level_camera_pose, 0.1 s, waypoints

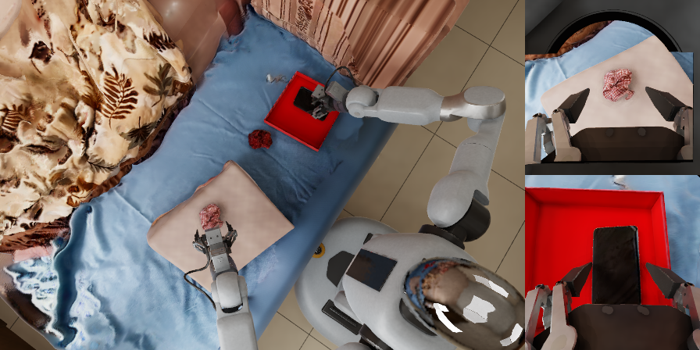R 202 1470 545, -40 86 31, 52 -7 85, 92. L -169 1330 57, -26 72 64, 96 10 28, 98. Camera 1517, 0 99 17, 100 0 0
R550868386460586531552493585092 L458832264474572564596510528098

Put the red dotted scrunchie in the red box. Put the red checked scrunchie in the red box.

R550858386460586531551493586098 L458832264474572564595510528098
